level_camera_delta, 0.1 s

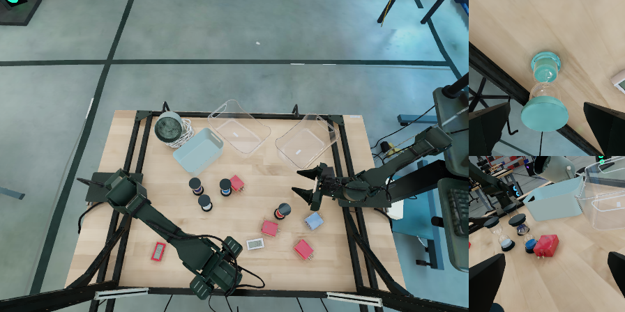R 235 779 256, -92 23 33, 39 34 85, 80. L -32 841 -34, 22 96 -19, 64 1 77, 80. Camera 935, 1 91 41, 100 -1 0

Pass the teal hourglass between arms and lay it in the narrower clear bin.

R500500500 L500500500500500500497
